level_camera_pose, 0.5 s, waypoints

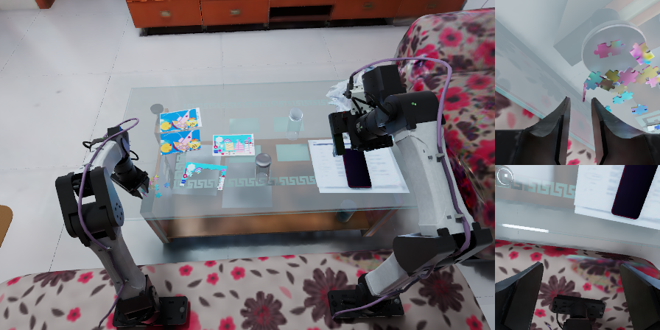R 264 592 444, -9 87 48, 98 0 18, 85. L -369 853 459, -11 99 4, 56 3 83, 23. Camera 879, -1 83 56, 100 1 0
R566648361491587548598500518085 L408713365489599504556503583023

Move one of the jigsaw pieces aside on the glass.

L407715366487599508552500585007
